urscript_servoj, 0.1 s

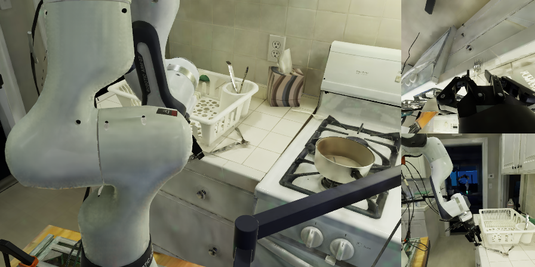R joints 27 17 -23 -143 -82 162 135, 477 17 26, 32 -35 -88, 76 66 1, 46. Camera -368 -266 628, 81 26 -52, 30 -95 0
servoj([0.4739, 0.2986, -0.3972, -2.4982, -1.4316, 2.8311, 2.3632])
rq_move(118)

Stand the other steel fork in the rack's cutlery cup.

servoj([0.4844, 0.3516, -0.3960, -2.4657, -1.4784, 2.8210, 2.4272])
rq_move(119)
